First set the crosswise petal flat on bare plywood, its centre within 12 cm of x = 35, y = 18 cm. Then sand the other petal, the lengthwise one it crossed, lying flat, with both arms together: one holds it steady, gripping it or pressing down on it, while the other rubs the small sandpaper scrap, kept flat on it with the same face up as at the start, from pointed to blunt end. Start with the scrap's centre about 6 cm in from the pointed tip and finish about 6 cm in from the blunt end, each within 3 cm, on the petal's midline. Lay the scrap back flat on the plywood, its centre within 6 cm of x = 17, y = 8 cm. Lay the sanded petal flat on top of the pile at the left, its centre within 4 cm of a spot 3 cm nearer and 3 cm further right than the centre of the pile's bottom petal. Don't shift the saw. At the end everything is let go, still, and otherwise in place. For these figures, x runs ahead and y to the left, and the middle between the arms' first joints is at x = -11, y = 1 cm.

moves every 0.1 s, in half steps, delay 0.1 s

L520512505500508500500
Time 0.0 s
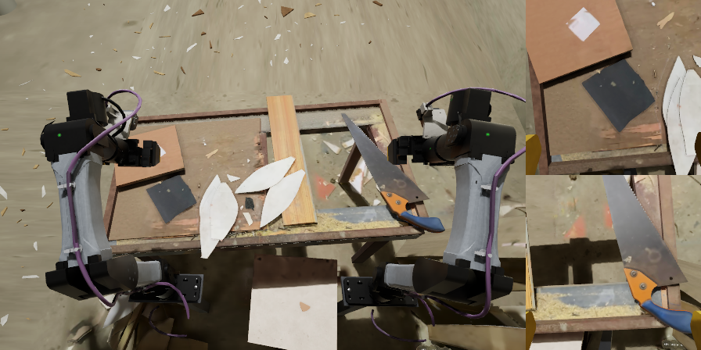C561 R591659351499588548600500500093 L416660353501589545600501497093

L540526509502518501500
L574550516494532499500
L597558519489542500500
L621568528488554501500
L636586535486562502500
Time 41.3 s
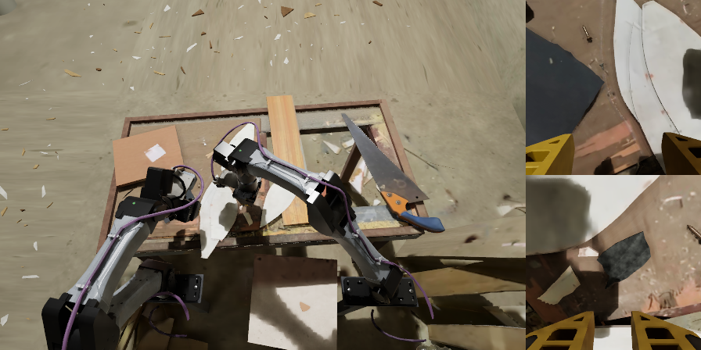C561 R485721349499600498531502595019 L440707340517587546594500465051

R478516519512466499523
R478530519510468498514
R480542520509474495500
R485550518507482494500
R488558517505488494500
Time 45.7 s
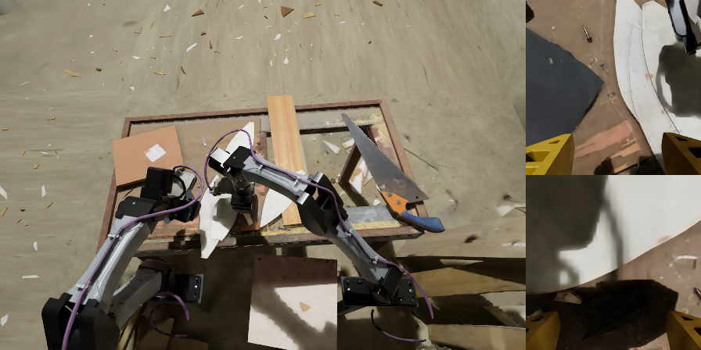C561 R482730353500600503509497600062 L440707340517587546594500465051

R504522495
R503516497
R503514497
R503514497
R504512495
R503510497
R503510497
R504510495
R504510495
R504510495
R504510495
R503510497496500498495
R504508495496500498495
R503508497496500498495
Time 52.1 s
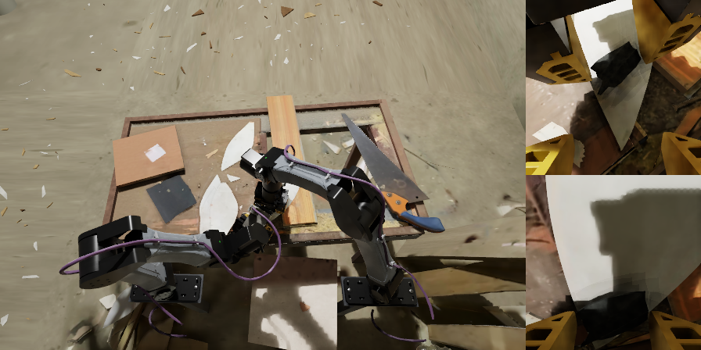C561 R502726342498599490595498468041 L495724330538565566584507445051

R503466508504524511500 L515492516509494484500
R504466506503514508500 L507490510508494488500
R504466506503510508500 L501496507505494494500
R505466504503508508500 L496502505503494497500
R505466504503508508500 L494504504503494499500
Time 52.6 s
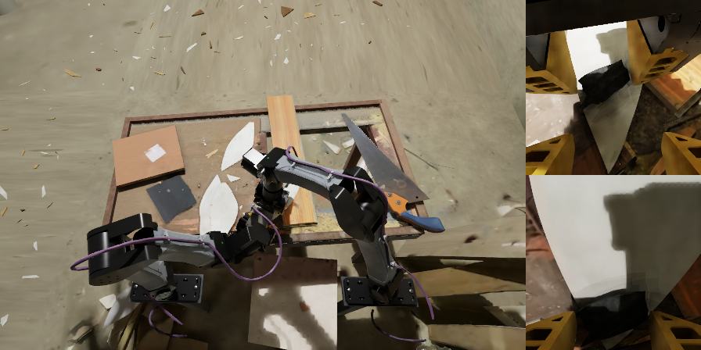C561 R501725343496599491591500458041 L499723331542560568584502446051

R506466505503508508500 L494504504503494497500
R506466505503506508500 L494504504503494499500
R506466505503506508500 L494504504503494499500
R506464505503506508500 L494504504503494499500
R507466503501506507500 L494504504503494499500
R507466503501506507500 L494504504503494499500
R507464503503506508500 L494504504503494499500
R506464505504506506500 L493504506503494499500
R508464506504506506500 L494506504
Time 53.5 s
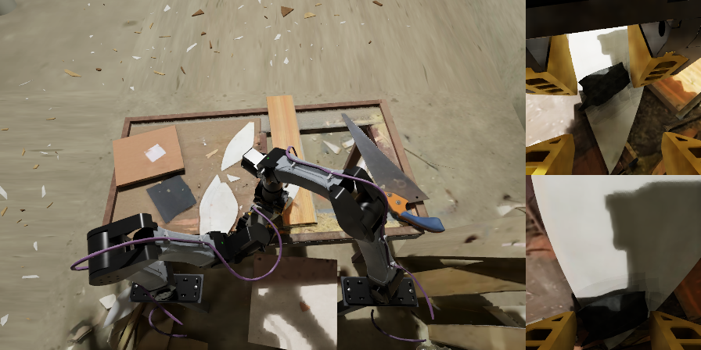C561 R501726343495599491591500458041 L498723332541559569585502447051

R508466506504506506500 L497506503
R508466506504506506500 L497504501
R508466506504506506500 L497502501
R508466506504506506500
R508466506504506506500
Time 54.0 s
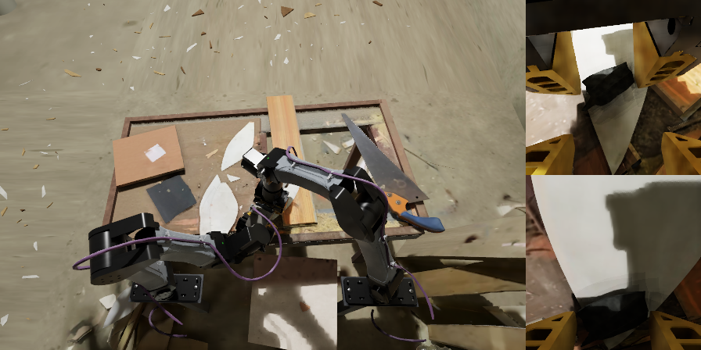C561 R501725343495599491591500458041 L498723332541559570585503448051

R506468505502506505500
R504480500
R504494495
R503502493
R503502493
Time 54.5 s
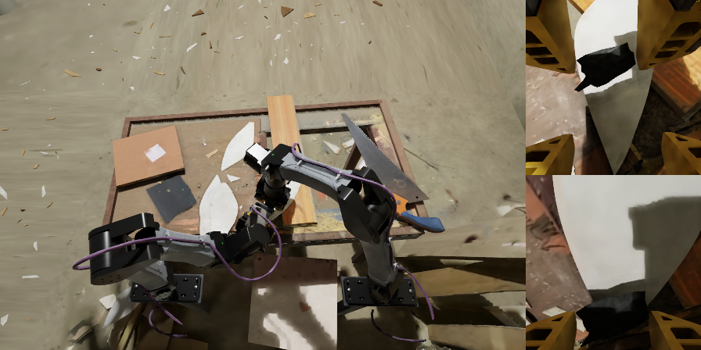C561 R501721344492599494589505455041 L498723332540559570586503449051

R503502493
R503502493 L500508500
R503502493 L497514501
R504502495 L497518501
R504502495 L499514502
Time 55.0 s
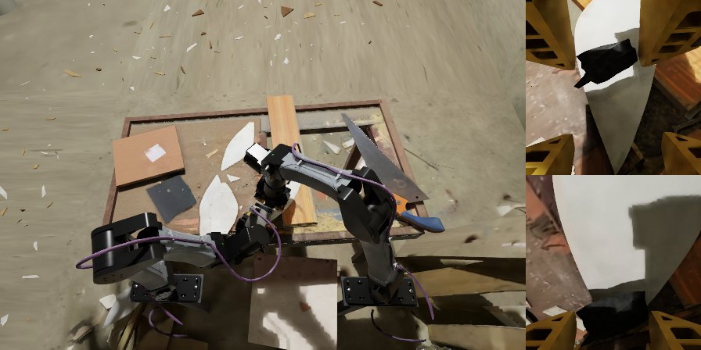C561 R501721344491599493589505455041 L497725332540559570586503449051

R504502495 L502512501
R504502495 L504512502
R504502495 L504514502
R504502495 L504514502
R504502495 L504512502
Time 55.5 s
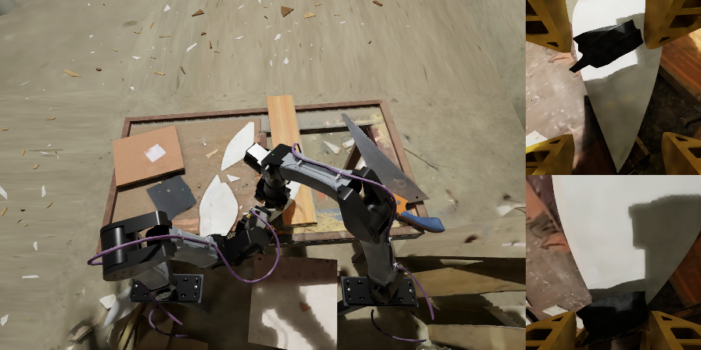C561 R501721344491599493589505455041 L497728332539559570586503449051

R503502497 L504506500
L500500500
L500500500500500500500
hold
hold
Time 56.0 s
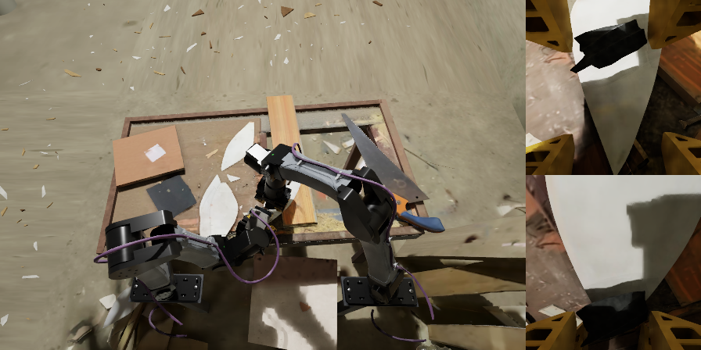C561 R502721344492599492589503455041 L497729332541558571586502449051

L499506502
L499512502
L500518500
L496518498
L494518495498502505494
L492516494497502507494
L492516494497502507488
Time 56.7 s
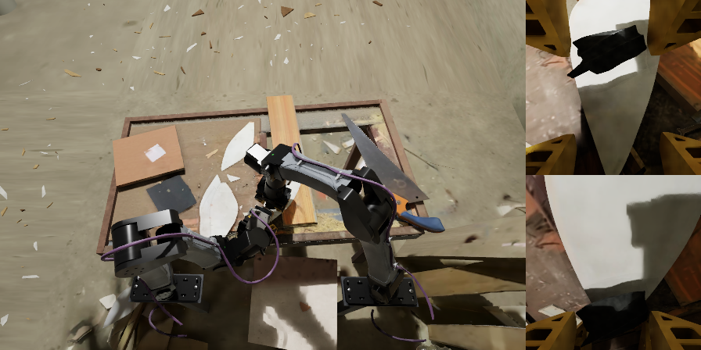C561 R502721344492599492589503455041 L499729333542556572587500450047

L491516496497502507488
L491516496497502507488
L491516496499502508488
L492514494498504510488
L492514494498504510488
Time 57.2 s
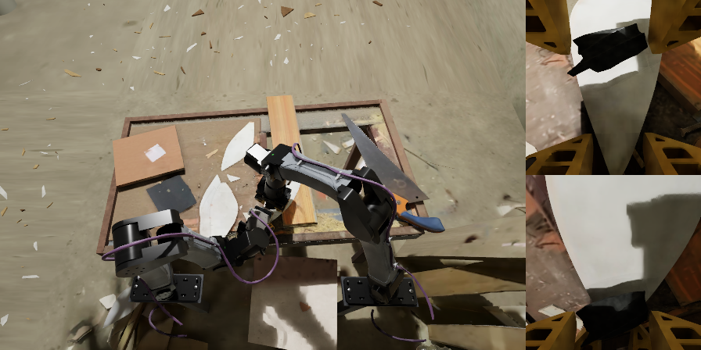C561 R502721344492599492589503455041 L498729333542556572587499450026

L491514496498502510488
L491514496497502507494
L491514496497502507494
L491514496498502510494
L492514494498504510504
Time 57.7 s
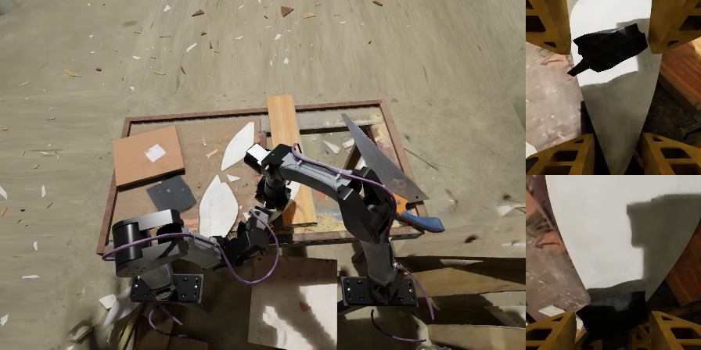C561 R502721344492599492589503455041 L498730333542556572587499450025

L492514494498504510500
L491514496498502510500
L492514494496502509500
L491514496497502507500
L491514496498502510500
L491514496498502510500
L492514494498504510500
L491514496498502510500
L491514496498502510500
L491514496498502510500
L491514496498502510500
L491514496498502510500
L491514496497502507500
L490514498497502507500
L491514496497502507500
L492514494497502507500
L492514494497504507500
L492514494497502507500
L492514494497502507500
L492514494497504507500
L492514494497502507500
L492514494497504507500
L492514494497504507500
R503506499 L492514494497502507500
R505512498499500497500 L492512494497504507500
R508516497497500497500 L492514494497504507500
R509522495495498496500 L492514494497504507500
R511524496495498496500 L492514494497504507500
R511524494495498496500 L492514494497504507500
R510526493 L492514494497504507500
R508528493 L492514494497504507500
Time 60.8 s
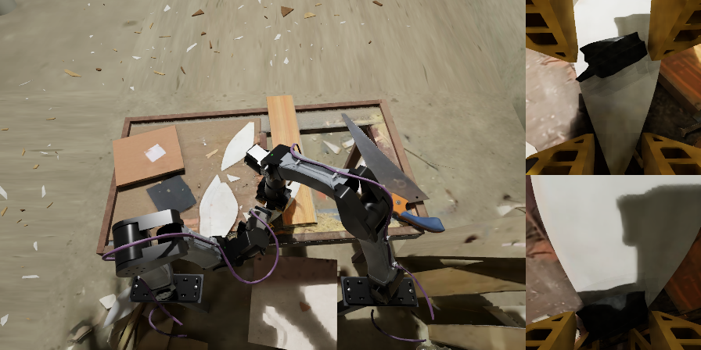C561 R503723344494599491589501454041 L498730333542556572587499450025

R508530493 L492512494497504507500
R504532495 L492512494497504507500
R501532498 L494512495497504507500
R500532500 L492512494497502507500
R499532502 L492512494497502507500
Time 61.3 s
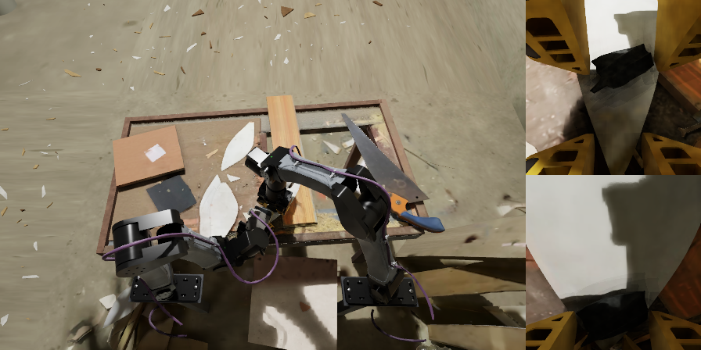C561 R504726343496599489589498455041 L498730333542556572587499450025

R497530501 L494512495497504507500
R497530501 L494512495497502507500
R497532501 L494512495497504507500
R500500500500500500500 L494512495497502507500
L494512495497504507500
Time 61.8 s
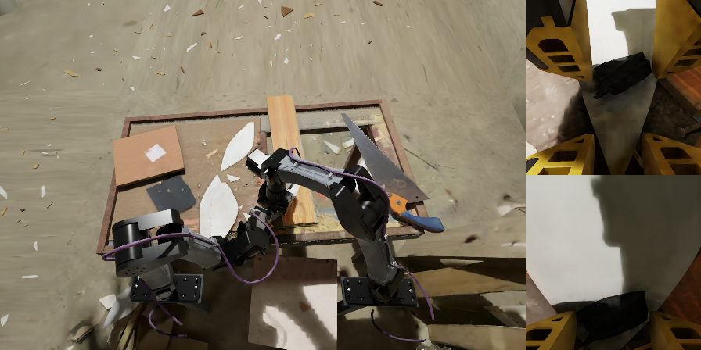C561 R504728343496599489589498455041 L498730333542556572587499450025

L494512495497504507500
L494512495497502507500
R500506500 L492512494497502507500
R500514500501498503500 L492512494497504507500
R500514500 L494512495497504507500
R500514500 L494512495497502507500
R505516509 L494512495497504507500
R511516518 L494512495497504507500
R519516531499498502500 L494512495497502507500
R526514540 L492512494497502507500
R534512551502498501500 L492512494497504507500
R537508554 L494512495497502507500
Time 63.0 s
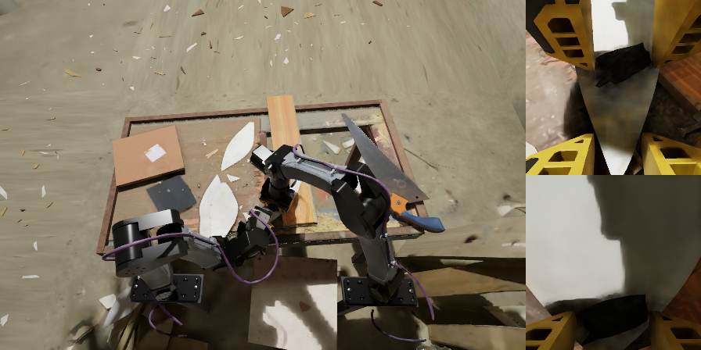C561 R506728346493599486589500454041 L498730333542556572587499450025

R539508555501494498500 L494512495497502507500
R540512557502494496500 L492512494497502507500
R542512554500494496500 L494512495497502507500
R545510551500494496500 L494512495497502507500
R548510550499494493500 L494512495497502507500
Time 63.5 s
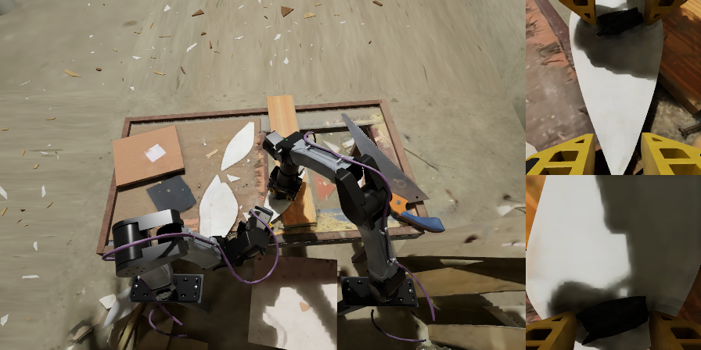C561 R512728356489598485588502453041 L498730333542556572587499450025

R545510547499492493500 L494512495497502507500
R537512534500492491500 L494512495497502507500
R532516526500492491500 L494512495498502505500
R530518522500494491500 L494510493498502505500
R530518522501496492500 L494510495498502505500
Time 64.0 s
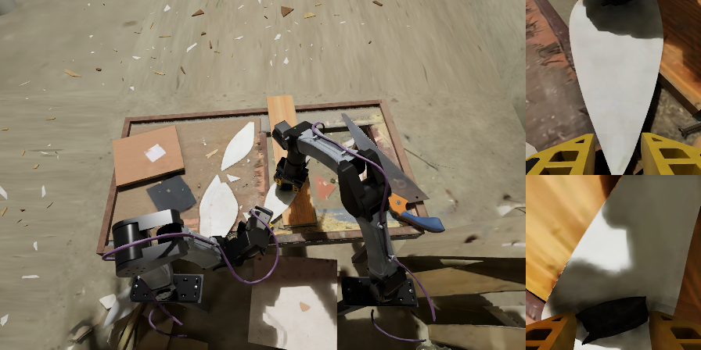C561 R516728364488598483589503454041 L498729333542556572587500450025

R530518522501496492500 L494510495498502505500
R530516522501496492500 L494510495498502505500
R529516524501496492500 L494510495498502505500
R529514524500496491500 L494510495498502505500
R527514523501496492500 L494510495498502505500
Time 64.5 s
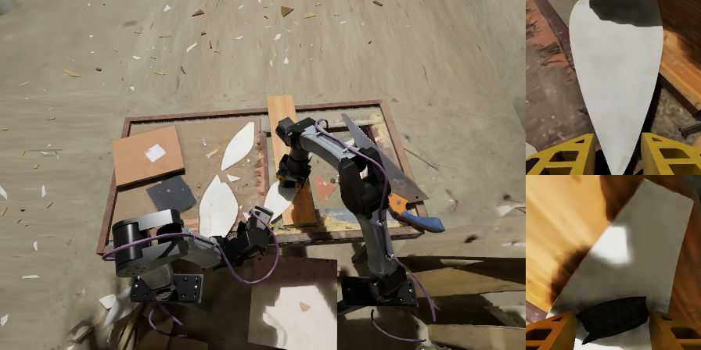C561 R519728366488598482589503454041 L498729333542556572587500450025

R523514517501498492500 L494510495498502505500
R519514511501498492500 L494510495498502505500
R516514507501496492500 L494512495498502505500
R516514507501496492500 L494512495498502505500
R500500500500500500500 L494510493498502505500
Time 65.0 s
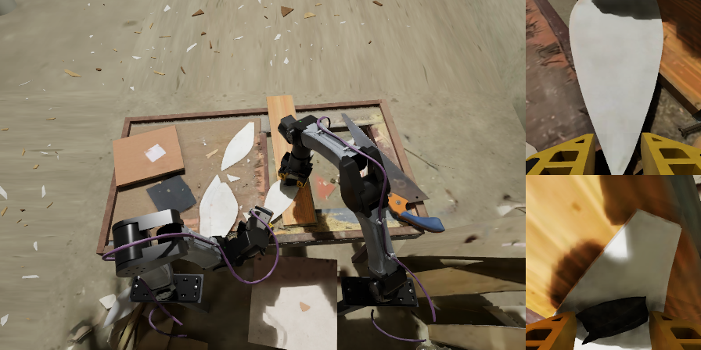C561 R520728368488598482589503455041 L498729333542556572587500450024

L494510495498502505500
L494512495498502505500
L494510495498502505500
L494510495498502505500
L494510495498502505500
L494510495498502505500
L494512495498502505500
L494512495498502505500
L494510495498502505500
L494510495498502505500
L494510495498502505500
R500482500 L494510495498502505500
R498464499 L494512495498502505500
R479458493503496497500 L494510495498502505500
R464462482506494496500 L494510495498502505500
R433476463509490491500 L494510495498502505500
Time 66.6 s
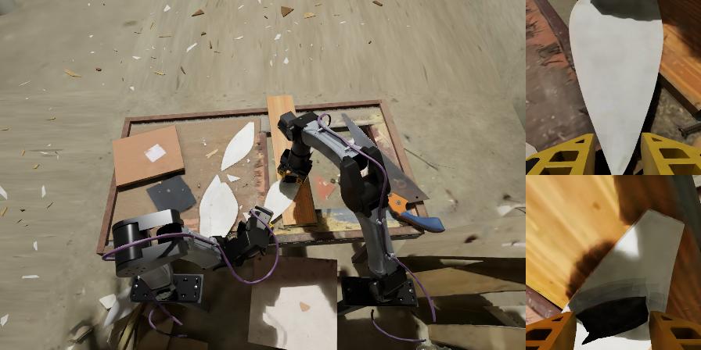C561 R519724370487598484589504455041 L498729333542556572587500450024

R403486447515486487500 L494510495498502505500
R371486442522482486500 L494510495498502505500
R358494440526482486500 L494510495498502505500
R370502452525486487500 L494510495498502505500
R390508461524490487500 L494510495498502505500
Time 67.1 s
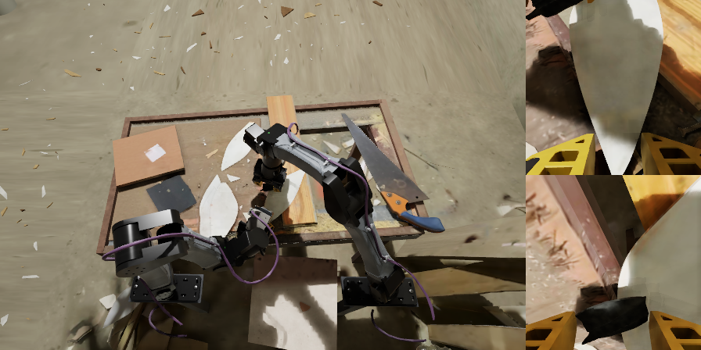C561 R497723360494600493594503467041 L498729333542556572587500450024

R431526478516496485500 L494512495498502505500
R461544485508500482500 L494510495498502505500
R493548490502502481500 L494510495498502505500
R505544494500502485500 L494510495498502505500
R508522493500500489500 L494512493498502505500
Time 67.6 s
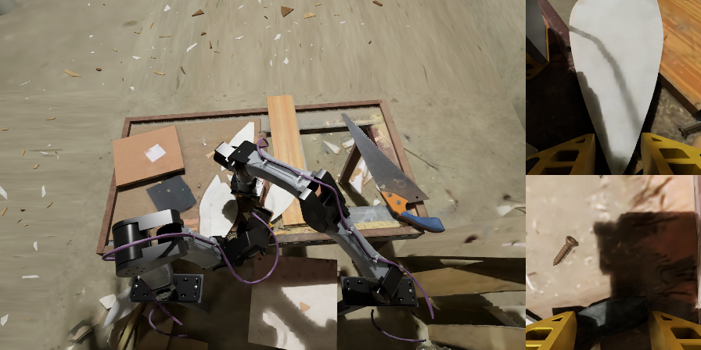C561 R483731355501600499596499472041 L498729333542556572587500450024

R505506494501500492500 L494512495498502505500
R502506495503500493500 L494510495498502505500
R503506493503500493500 L494510495498502505500
R504506495503500493514 L494510495498502505500
R504506495503500493514 L494512495498502505500
R504506495501500494509 L494510495498502505500
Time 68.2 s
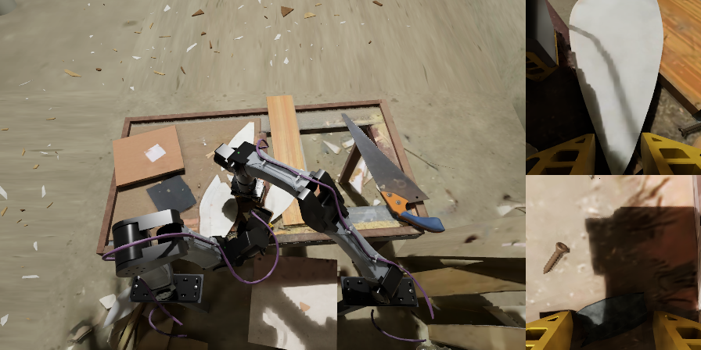C561 R484732356502600499596498471046 L498729333542556572587500450024

R502506495 L494510495498502505500
R501506494 L494510495498502505500
R500506491 L494512495498502505500
R500506491 L494510495498502505500
R501506492 L494510495498502505500
R501484492503498497500 L494510495498502505520
R500462491 L494510495498502505520
R499422493515498511500 L496510494498502505513
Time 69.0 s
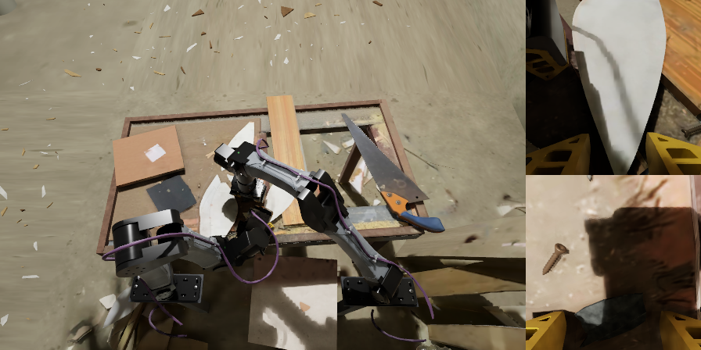C561 R484731356502600499596498471055 L498729334540555573587500451037

R500382496526500525500 L498512490496504505500
R525364503526498520500 L497488488496504505500
R532348521528496517500 L496464485496504505500
R570374534521490503500 L496430485495504506500
R626416537510488483500 L504398486495504502500
